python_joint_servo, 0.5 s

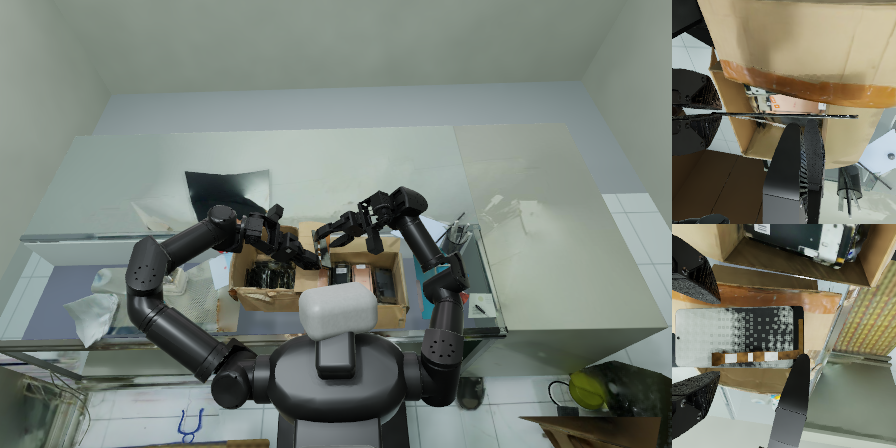R joints -65 -19 43 -67 6 -65 81, 464 47 289, -9 75 -66, -14 65 75, 69. L joints 50 128 48 -103 -167 49 33, 371 60 299, -10 -67 -74, 9 -74 66, 2. Camera -193 -20 1376, 56 2 -83, -1 -100 -3
right.servo_j([-1.138, -0.336, 0.749, -1.177, 0.105, -1.143, 1.414])
right.gripper.move(0.069)
left.servo_j([0.870, 2.227, 0.832, -1.803, -2.923, 0.848, 0.576])
left.gripper.move(0.002)

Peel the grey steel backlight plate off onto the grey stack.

right.servo_j([-1.138, -0.329, 0.750, -1.174, 0.116, -1.141, 1.409])
right.gripper.move(0.068)
left.gripper.move(0.000)
